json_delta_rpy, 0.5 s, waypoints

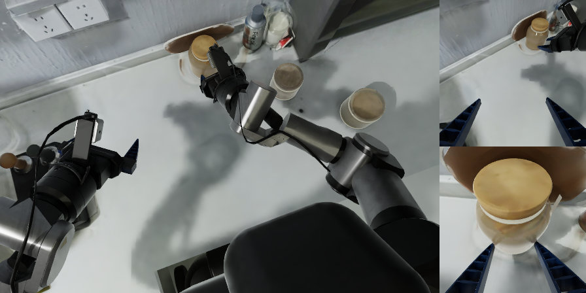R 564 -92 38, 74 10 -67, 14 -99 0, 60. L 411 196 216, 61 -43 -67, -57 -82 0, 97. Camera 172 30 919, 20 -7 -98, -34 -94 0

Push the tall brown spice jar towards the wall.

{"right": {"position": {"x": -1.5, "y": 1.0, "z": 3.2}, "rotation": {"roll": 0.1, "pitch": -0.1, "yaw": 0.0}, "grip": 0.59}, "left": {"position": {"x": 0.1, "y": -0.1, "z": 0.2}, "grip": 0.97}}
